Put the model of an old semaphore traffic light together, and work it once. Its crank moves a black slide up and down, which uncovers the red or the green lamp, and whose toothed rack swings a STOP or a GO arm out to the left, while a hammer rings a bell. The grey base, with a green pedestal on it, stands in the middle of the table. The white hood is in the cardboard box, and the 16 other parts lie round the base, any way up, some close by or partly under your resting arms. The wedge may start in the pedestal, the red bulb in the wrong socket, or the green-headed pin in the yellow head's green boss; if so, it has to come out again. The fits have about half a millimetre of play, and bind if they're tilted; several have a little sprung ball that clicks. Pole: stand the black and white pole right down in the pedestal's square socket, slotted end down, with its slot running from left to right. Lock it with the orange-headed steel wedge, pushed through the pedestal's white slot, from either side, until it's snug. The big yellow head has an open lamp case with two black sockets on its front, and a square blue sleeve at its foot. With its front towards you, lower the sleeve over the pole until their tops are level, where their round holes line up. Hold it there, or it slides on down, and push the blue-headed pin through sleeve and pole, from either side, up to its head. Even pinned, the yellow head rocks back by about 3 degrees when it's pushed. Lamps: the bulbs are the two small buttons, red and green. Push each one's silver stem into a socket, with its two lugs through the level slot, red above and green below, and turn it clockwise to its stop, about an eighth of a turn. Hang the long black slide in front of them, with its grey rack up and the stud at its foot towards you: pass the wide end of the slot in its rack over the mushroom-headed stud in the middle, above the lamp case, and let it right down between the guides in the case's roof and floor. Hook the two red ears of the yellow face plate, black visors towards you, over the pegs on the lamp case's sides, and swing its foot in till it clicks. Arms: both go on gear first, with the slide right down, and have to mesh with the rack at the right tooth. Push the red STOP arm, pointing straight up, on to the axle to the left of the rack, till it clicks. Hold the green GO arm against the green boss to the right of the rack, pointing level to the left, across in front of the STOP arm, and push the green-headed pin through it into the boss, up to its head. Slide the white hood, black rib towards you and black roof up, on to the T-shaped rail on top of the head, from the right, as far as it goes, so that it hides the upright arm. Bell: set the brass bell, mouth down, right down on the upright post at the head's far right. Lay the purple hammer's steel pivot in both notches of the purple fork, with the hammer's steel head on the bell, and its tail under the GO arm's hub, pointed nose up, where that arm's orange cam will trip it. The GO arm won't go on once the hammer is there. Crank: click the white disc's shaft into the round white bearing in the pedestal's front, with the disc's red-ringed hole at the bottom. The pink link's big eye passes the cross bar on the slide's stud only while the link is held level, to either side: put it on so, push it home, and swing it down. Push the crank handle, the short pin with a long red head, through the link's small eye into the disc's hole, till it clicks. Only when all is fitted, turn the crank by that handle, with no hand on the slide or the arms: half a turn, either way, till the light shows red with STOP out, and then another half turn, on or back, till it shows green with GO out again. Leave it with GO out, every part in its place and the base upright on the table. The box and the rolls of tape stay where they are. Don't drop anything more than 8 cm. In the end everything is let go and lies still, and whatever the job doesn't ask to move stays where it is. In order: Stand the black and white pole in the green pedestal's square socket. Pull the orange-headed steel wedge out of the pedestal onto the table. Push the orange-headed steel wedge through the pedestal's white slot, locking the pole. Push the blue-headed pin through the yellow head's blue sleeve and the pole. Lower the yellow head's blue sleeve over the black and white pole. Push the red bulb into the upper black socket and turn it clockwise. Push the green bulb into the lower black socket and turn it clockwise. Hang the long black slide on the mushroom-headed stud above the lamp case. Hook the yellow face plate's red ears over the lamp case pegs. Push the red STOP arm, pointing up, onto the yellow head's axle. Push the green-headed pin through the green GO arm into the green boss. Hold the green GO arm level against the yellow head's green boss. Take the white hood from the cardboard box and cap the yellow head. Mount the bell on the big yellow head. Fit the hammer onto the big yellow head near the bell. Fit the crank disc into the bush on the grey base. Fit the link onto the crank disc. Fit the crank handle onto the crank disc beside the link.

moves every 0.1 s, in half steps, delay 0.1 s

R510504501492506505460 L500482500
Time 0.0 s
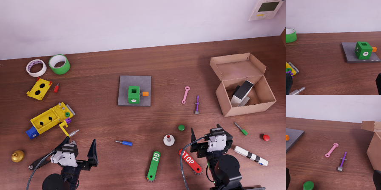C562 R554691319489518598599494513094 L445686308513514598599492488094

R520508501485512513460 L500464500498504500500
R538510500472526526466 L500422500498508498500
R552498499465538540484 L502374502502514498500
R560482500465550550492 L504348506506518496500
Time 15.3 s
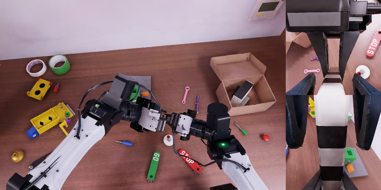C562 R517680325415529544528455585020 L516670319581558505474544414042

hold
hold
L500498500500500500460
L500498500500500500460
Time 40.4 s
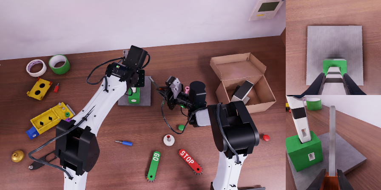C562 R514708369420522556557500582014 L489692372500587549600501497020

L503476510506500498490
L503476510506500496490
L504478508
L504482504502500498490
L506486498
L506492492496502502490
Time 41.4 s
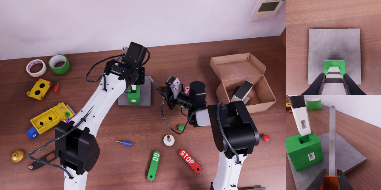C562 R514708369420522556557500582014 L489688372501587550600501498020

L506506492
L506506492
L504506492
L502506494
L502506494
L502504496
L502504496
L502504498
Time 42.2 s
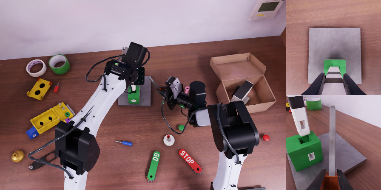C562 R514708369420522556557500582014 L488689372500587549600501498020

L502504498
L502504498
L502504498
hold
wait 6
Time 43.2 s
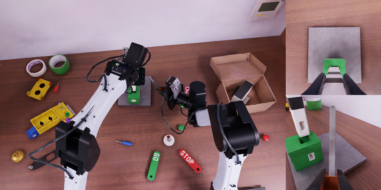C562 R514708369420522556557500582014 L489689372500587549600501497020

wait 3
L500502502
L500506502
L500506502
L500504502
hold
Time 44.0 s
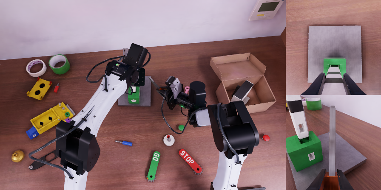C562 R514708369420522556557500582014 L489690371500588548600502497020

hold
L500502502
hold
L500504500
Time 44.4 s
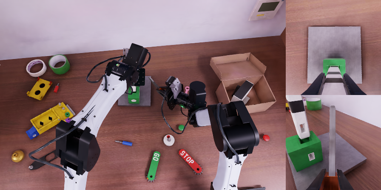C562 R514708369420522556557500582014 L489690372500587548600501497020

L500504500
hold
hold
hold
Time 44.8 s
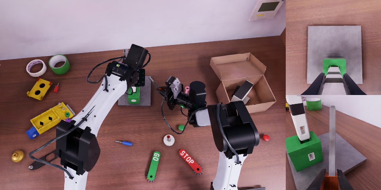C562 R514708369420522556557500582014 L489691372500588548600502497020

hold
L500500500
L500502502
L500504500
L500506502
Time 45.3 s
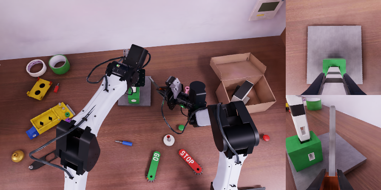C562 R514708369420522556557500582014 L489691372500587549600501497020

L500512500
L500514500
L498516498
L500514500
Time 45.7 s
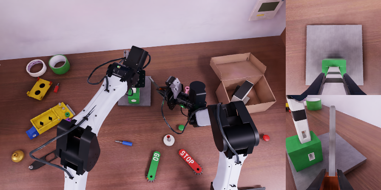C562 R514708369420522556557500582014 L489694372500588548600502497020

L498506500
hold
L498496500
L500494500
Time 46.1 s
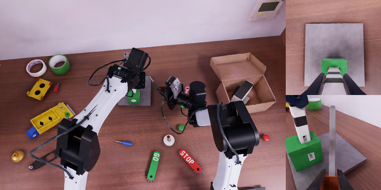C562 R514708369420522556557500582014 L489696372500588548600502497020

L500494500
L498494502
L498494502
L500494500
L500494502
L500494502
L500494500
L500494502
L500494502
L500494502
L500496502
L500494502
L500494500
L500494500
L500496502
L500496502
L500496500
L500496500
L500496500
L500496500
L500496500
L498498502
L498502502
L498506500
L498510500
L498518500500500498514
L498526498
L498530498
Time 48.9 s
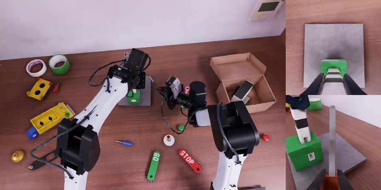C562 R514708369420522556557500582014 L490696373501586550600501497032

L495536490494500502488
L495528490496500502488
L495530492496500500493
L497534490
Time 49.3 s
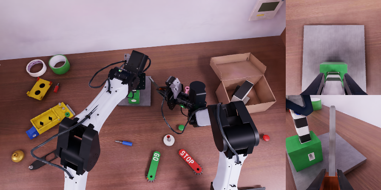C562 R514708369420522556557500582014 L489699373500586550600501498021

L497534490494500500500
L499528490494500500500
L499528490
L499534490494502500500
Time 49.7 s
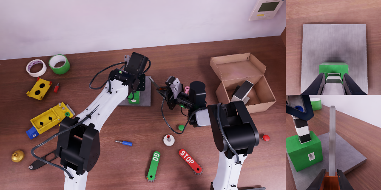C562 R514708369420522556557500582014 L489701373500586551600501498021

L499532488494502500500
L499530488492502500500
L499524488494502500500
L499522490494502500500
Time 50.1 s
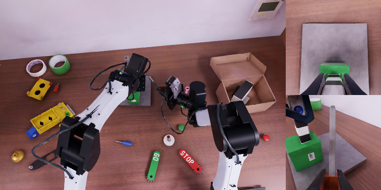C562 R514708369420522556557500582014 L489702373500586551600502498021

L499522490494502500500
L499522490494502500500
L499518490494502500500
L500512494
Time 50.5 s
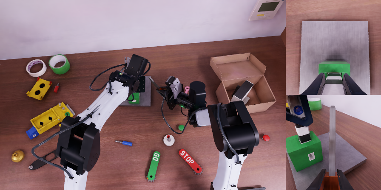C562 R514708369420522556557500582014 L489704372500587549600502498021

L500506498
L498506498
L498506498
L498504500
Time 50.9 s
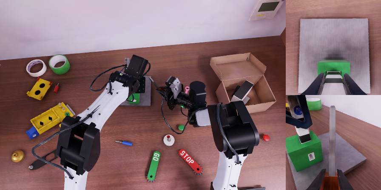C562 R514708369420522556557500582014 L489704372500588548600501497021

hold
hold
R504504492494500494490 L500500500500500500513
R511510487489502487490 L502500498500500500513
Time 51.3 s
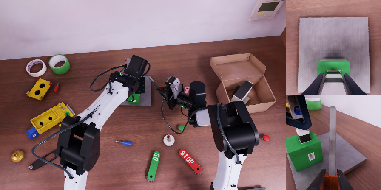C562 R514709369420524555557501582014 L489705372501588548600501497026

R520508471482504473490 L504500498500500500507
R528498466482506461490 L504498496
R536494464485506451490 L504498496
R540498468487506447490 L504498496
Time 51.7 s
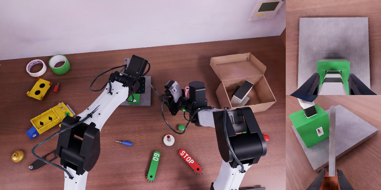C562 R518715359427550547559511580014 L489705372501588548600501497033

R540502474487504443490 L504494494
R539496484489504443490 L504490492
R535492486489502443490 L505478486
R535496486487502445490 L503468480
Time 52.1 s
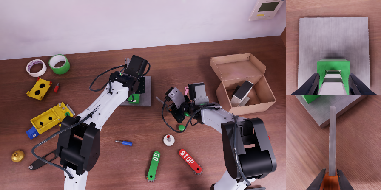C562 R526721349447578534564510576014 L489705371500588547600501497033

R528506496495502456490 L502450474
R520514505500502466490 L502432472504500496500
R509518511503500478490 L494426466507502484500
R501520512503500486490 L488432461508504474500
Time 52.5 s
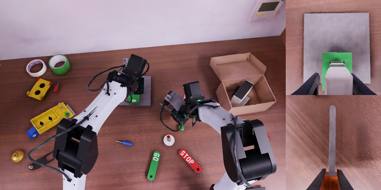C562 R531724346463588530566502575014 L487699367501588547600501497033

R495518510502498492490 L481444451511512457500
R494514506 L469452448512516443500
R492510502 L456458439516522439500
R490510501 L458458437522528439500
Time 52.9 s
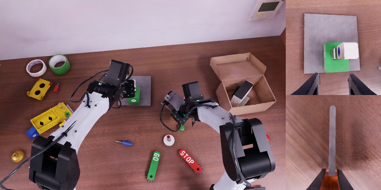C562 R531725347465588532566499575014 L481692361521582553598480494033

R490510501 L443458448533530450500
R490510501 L426458463543526461500
R492506502 L408458464554524473500
R496498506 L403460456559522484500
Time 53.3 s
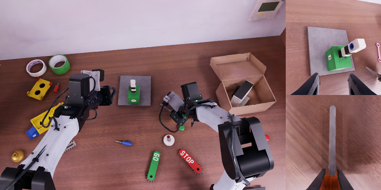C562 R531726347466589530566499576014 L463685356544556571588458478033

R498496506 L406462436562520496500
R498496506 L415464421564520506500
R498496506 L430470404563520516500
R498496504 L440474394563518522500
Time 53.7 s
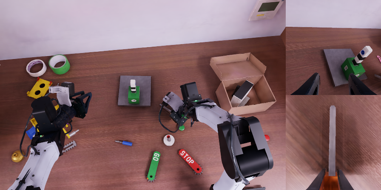C562 R530726347466589531565499576014 L442679346544526586588471463033

L466484406549518523500
L487494423535518520500
L505496454519516513500
L512498475510514507500
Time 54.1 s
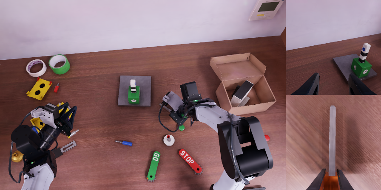C562 R530726347466589531565499576014 L435677334546510588589490455033

L513498489504510504500
L508498493504506502500
L506498494
L504500494
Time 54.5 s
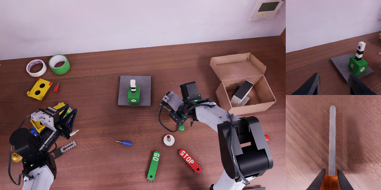C562 R530726347466589531565499576014 L436676333548509587587492452033

L502498496
hold
hold
R500504502
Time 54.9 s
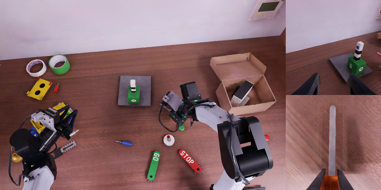C562 R530726347466589531565499576014 L437676333549509586587492451033

R500508502
R500514500
R502520498
R502520494
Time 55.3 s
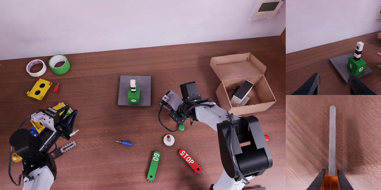C562 R530726349466588532565497576014 L437676333549509587587492451033

R505522490
R505524488
R505522486
R507520484494500500490
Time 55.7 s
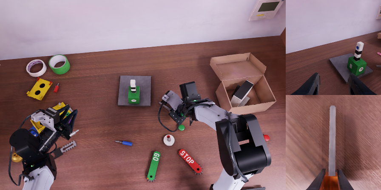C562 R530727350466588533565497576014 L437676333549509587587492451033

R507518482492500500490
R507518482494500500490
R505518482494500500490
R507518482494500500490
R507518482494500500490
R505514486494500500490
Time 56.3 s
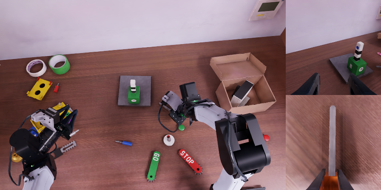C562 R530729349466588532565497576014 L437676333549509587587492451033

R502508492
R502506494
R500506494
R500506492
R500506494
R500506494
R500504494
R502504494
R502504494
R502504496
R502504496498500500514 L514510505498496500500
R502504496498500500512 L526520508498494502500
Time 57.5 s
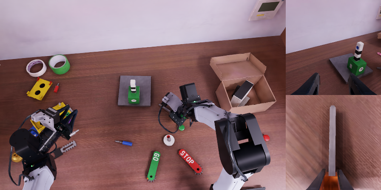C562 R530729348465588532565498576015 L437676332549509587587492452033

R502504496498500498510 L545536515496484502500
R502504496 L557546520494478502500
R502504496 L541542521492476500500
R502504496 L531546524490468499500
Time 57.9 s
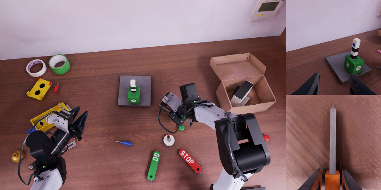C562 R530729348465588531565499576025 L447682333546510588589495455033

R504504496 L534554528490466499500
R504504498 L534560526486468497500
R506500496 L530566526484464497500
R508498495 L534562526488462499500
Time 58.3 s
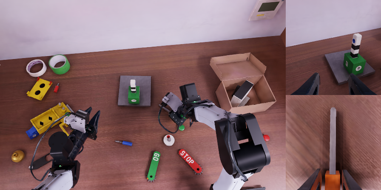C562 R530729348465588531565499576025 L456688336536512592593496464033

R508494496 L531560522488464499500
R508486495 L529566522486462499500
R513478491 L533564524488460499500
R514474495 L531558522488464501500
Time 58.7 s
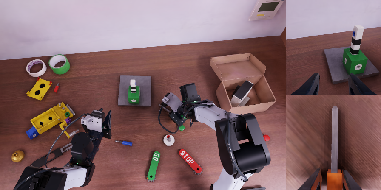C562 R530729347465589529564500577025 L466698338525518595597496475033

R518460497 L532546530494462500500
R520448499506504500500 L538534534498462500500
R518440505510504501500 L538536530498466500500
R515436515518504505507 L531534524498466498500
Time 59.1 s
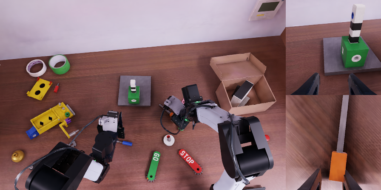C562 R533728341467591523564504576025 L474707341512523597599499488033

R515434517522502507507 L525530522500470498500
R515438515520502507500 L527524520500474498500
R511440517520500507500 L523520515500478498500
R507446516518500507500 L523516513500482496500
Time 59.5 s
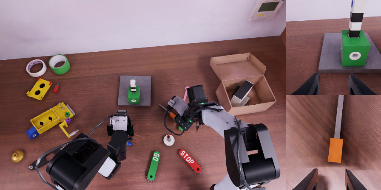C562 R535725340465590526565503576032 L478711343502523597600500498033

R505450516518500507500 L517518509498486498500
R505454516518500507500 L516518507498488498500
R505454516519500509500 L518518507498490498500
R507454518519500509500 L522520507498492498500
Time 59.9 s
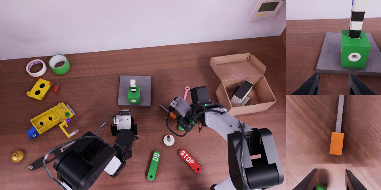C562 R537724339463589527565504576032 L480712345495523597600500505033

R507454520521500509500 L524520507498492500500
R505454520521500509500 L524520507498492500500
R503456522520500507500 L520514505498494500500
R501456524518500505500 L516512503
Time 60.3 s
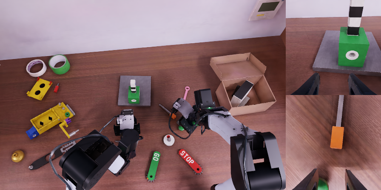C562 R538723337460587529565504576032 L482714345492524597600500508033

R500456528518502505500 L514510503
R500456526518502503500 L514508503
R500456526518502503500 L514510503
R500456528518502503500 L514510503
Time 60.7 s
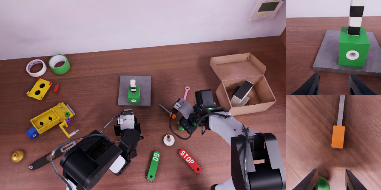C562 R538723338460586530565504576032 L482714345491523597600500509033

R501464524514502503500 L512508503
R499478516508500502500 L506504502
R499486514
R499488512
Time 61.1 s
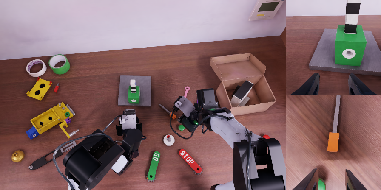C562 R538720339459584534565501576032 L483715346491524597600500509033

R499488512
R499488512
R500492508
R500496504
